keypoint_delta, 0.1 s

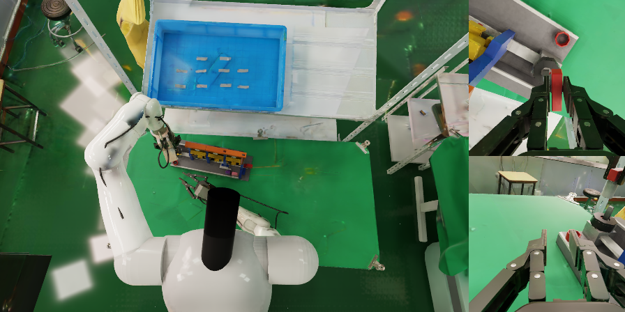R -230 1270 299, -82 14 55, 51 -23 83, 25. L -274 1205 411, -1 100 0, -94 -1 -35, 15. Camera 1347, 1 95 30, 100 -1 0

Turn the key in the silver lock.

R500500500497501496502499504 L505502512514500505486500494
